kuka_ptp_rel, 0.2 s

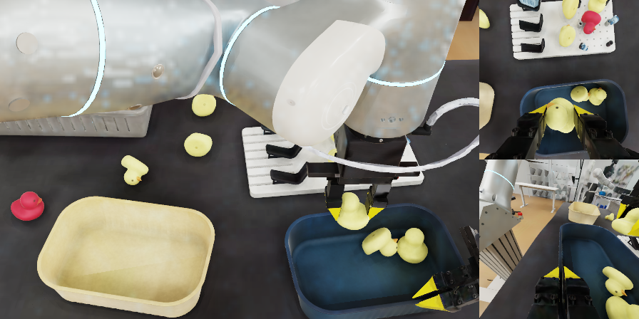R joints -11 -16 15 138 3 62 -97, 405 -209 54, -3 77 -64, 99 12 10, 5. L joints -41 -66 18 80 23 28 -45, 509 -119 115, 0 -1 -100, -1 -100 1, 38. Camera 101 35 683, 67 0 -75, -1 -100 -1

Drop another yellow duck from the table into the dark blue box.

R: GRIP(0.0)
L: PTP_REL {A1 -1.03, A2 -3.72, A3 -0.82, A4 -1.30, A5 -0.52, A6 1.30, A7 -2.54}
L: GRIP(0.0)
